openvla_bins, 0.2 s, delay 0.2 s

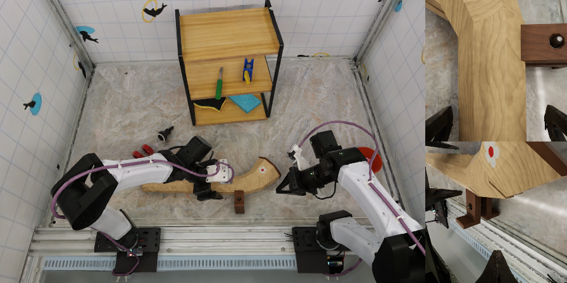R 199 143 868, -66 41 63, 75 28 60, 0. L 23 144 952, 63 41 66, -4 87 -50, 79. Camera 951, -4 -49 -87

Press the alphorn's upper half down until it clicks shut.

126 127 129 133 128 116 0 115 126 128 129 130 131 213
